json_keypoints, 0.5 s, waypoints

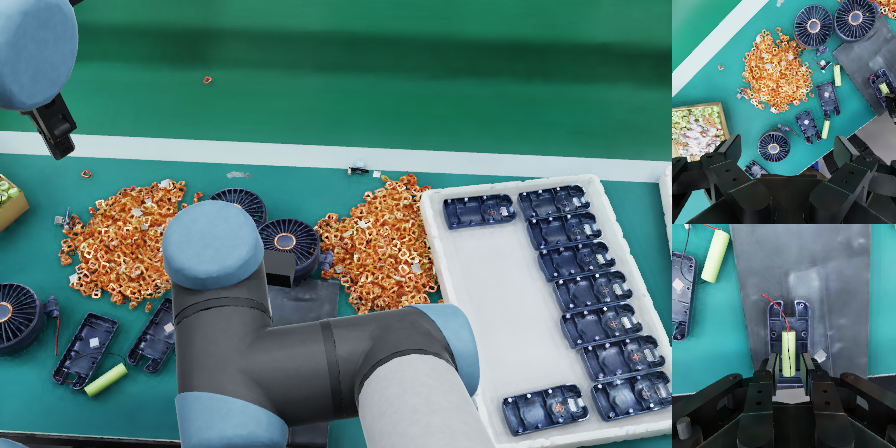R 177 -3 67, 0 0 -100, -10 -99 0, 21. L 333 194 302, -2 0 -100, -67 -75 1, 85. Camera -114 -116 838, 54 3 -84, 5 -100 0
{"right": {"points": [177.3, -3.5, 186.5, 179.3, 17.4, 66.6, 175.0, -23.4, 66.5]}, "left": {"points": [334.9, 194.5, 422.2, 298.2, 155.4, 302.7, 368.1, 233.6, 301.7]}}

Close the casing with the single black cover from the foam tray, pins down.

{"right": {"points": [283.2, -157.3, 184.3, 266.0, -126.6, 67.7, 242.8, -160.5, 69.5]}, "left": {"points": [335.1, 194.6, 422.3, 298.3, 155.5, 302.8, 368.2, 233.7, 301.8]}}
